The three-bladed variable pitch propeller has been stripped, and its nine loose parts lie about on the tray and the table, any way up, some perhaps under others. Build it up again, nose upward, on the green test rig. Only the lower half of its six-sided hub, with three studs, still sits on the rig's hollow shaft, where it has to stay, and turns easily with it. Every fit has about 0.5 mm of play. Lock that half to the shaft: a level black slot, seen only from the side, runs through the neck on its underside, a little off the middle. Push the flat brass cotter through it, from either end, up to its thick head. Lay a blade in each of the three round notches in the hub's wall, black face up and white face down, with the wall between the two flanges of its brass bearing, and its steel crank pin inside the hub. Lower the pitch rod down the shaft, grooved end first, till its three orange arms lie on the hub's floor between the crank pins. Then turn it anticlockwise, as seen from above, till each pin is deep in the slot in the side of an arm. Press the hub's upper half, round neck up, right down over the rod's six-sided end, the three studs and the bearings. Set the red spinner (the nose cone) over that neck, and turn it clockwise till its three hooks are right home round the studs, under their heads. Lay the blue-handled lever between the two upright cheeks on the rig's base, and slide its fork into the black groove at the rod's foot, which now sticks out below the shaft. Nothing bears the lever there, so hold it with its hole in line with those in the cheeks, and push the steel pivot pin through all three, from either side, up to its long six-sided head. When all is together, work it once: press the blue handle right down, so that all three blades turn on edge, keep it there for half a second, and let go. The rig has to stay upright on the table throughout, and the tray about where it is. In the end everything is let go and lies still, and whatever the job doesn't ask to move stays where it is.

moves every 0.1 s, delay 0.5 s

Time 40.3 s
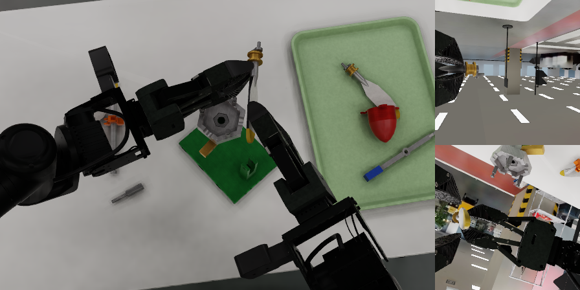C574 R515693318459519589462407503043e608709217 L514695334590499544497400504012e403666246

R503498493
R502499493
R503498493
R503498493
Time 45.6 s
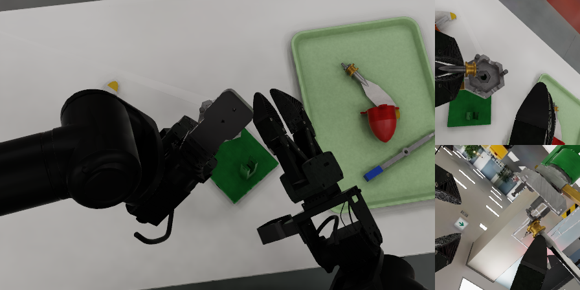C574 R517700329454485588443429458043e612706219 L493719317514584553572528436012e411645261

L501508497501500501490
L501508499
L501509497
L500507499
L501506500
L500505499
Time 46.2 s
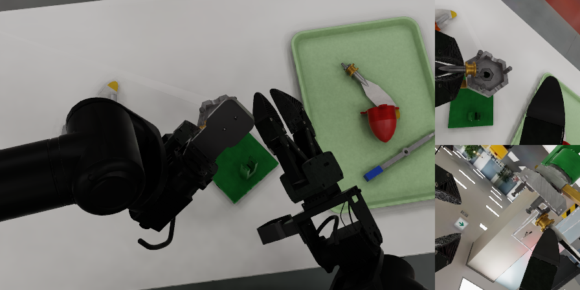C574 R517700329454485588443429458043e612706219 L493723317512583555572531437012e411647261

L500505500
L500507500
L500506500
L500503499
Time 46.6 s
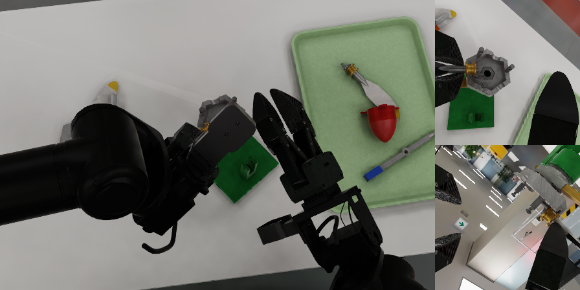C574 R517700329454485588443429458043e612706219 L493726316512583555571531437012e412648261

L500502499
L500502499
L500502499
L500502499
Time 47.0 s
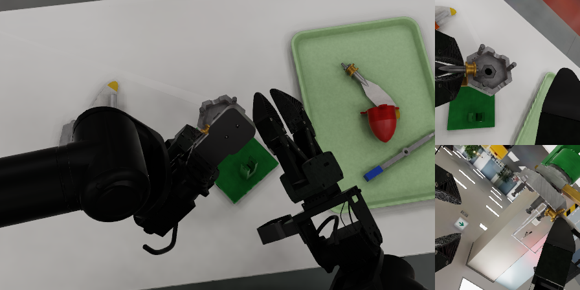C574 R517700329454485588443429458043e612706219 L493727317513582555571531437012e412649261

L500502499
L500502499
L500502499
L500502499
L500502499
L500502499
L500502499
L500502499
R514507500498500497500 L500502499500500500514
R527514501497501494500 L500502499500500500513
R533519501496501491500 L499497497500500500511
R532521500494501491500 L499490496500500500505
R532520500494501490500 L499486495
R519513499496500493500 L499489498
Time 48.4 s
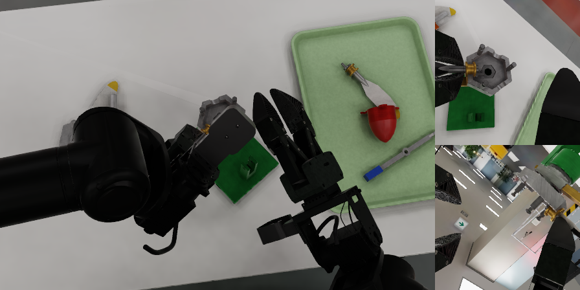C574 R519701329454486588442429459043e615704219 L493728317512582555571531437012e412649261

R519514499496500493525 L499491497
R524520500494501490525 L498490495
R530523501493501488519 L498487494
R528523500493501488507 L498491497
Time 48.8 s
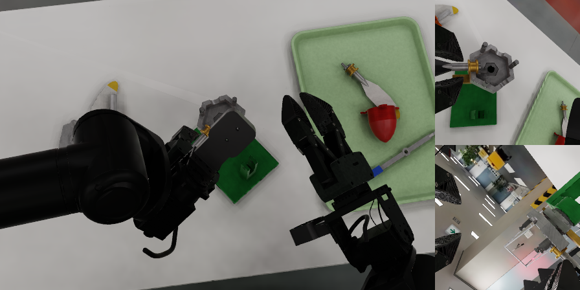C574 R532708331455498589433435465043e625697219 L493726314512583554571530437023e411649260

R528525500493501487500 L499495500
R524523499494501489500 L500498501
R524523500494501488500 L500498501
R525527499492501487500 L500498501
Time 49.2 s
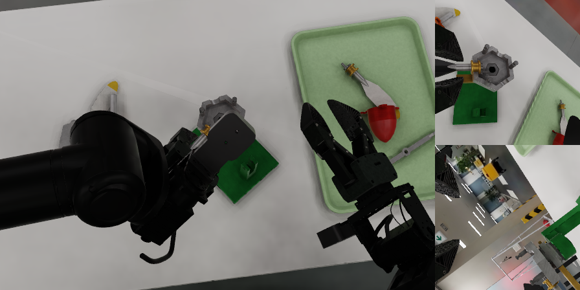C574 R542715331457510590425441470066e632689220 L493723312512583554572530437024e410647260

R524523500494501489500 L500498501
R523522501494501489500 L500498501
R525527501493501488500
R524524502494501489500
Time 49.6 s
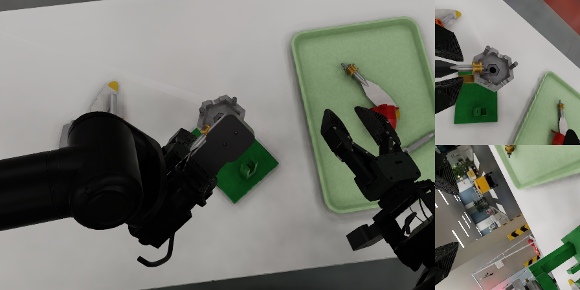C574 R552725332461525589415452476067e638681221 L493722312512583554571531437024e410647259

R524525502494501489500e501498501
R524527502494501489500
R523526502495502490500
R515518500497501494500
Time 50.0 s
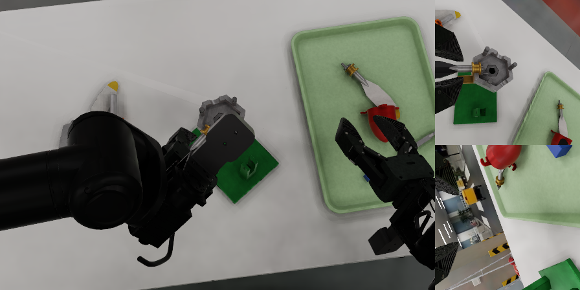C574 R562736332468539586408465482067e641676223 L493722312512583555571531437024e410646259

R511514500497500496500
R511516500497500496500
R511514500498501496500
R508512499498501497500
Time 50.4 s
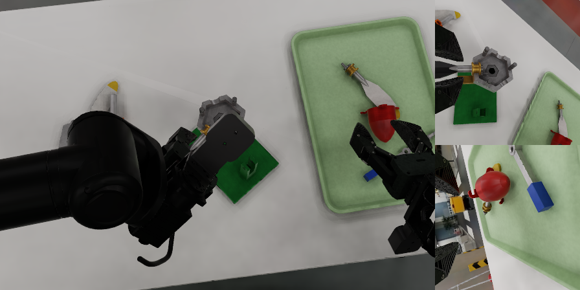C574 R571747333477550583403479486067e641675224 L493722312512583555571531437024e410646259

R506510499498500497500
R506508500
R505507500499500498500
R505507499
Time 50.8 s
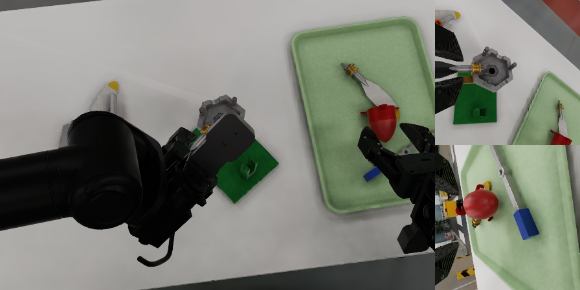C574 R576752334480554582402484487067e641676225 L493722312512583555571531437024e410646259

R504507500499500498500
R504508499
R502504499
R501502499
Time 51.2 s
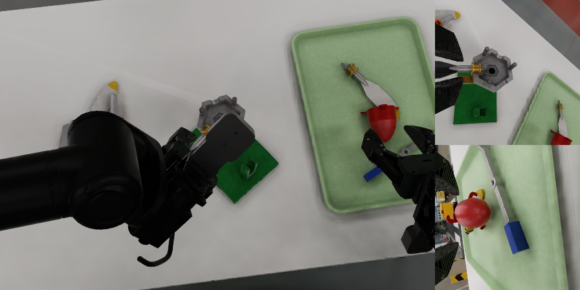C574 R578755334482556581402487488067e640676225 L493722312512583555571531437024e410646259

hold
hold
hold
R499506505497500500500
